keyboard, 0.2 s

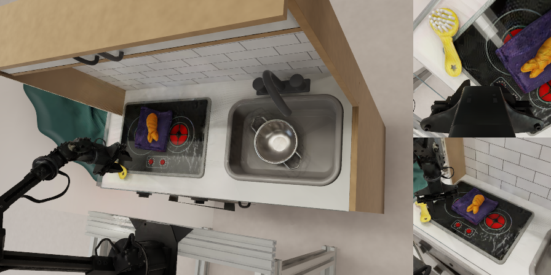R -618 637 134, 0 100 1, 75 -1 66, 32. Camera 696, -50 84 22, 86 51 0

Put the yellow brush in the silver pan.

> a24 f1 q2
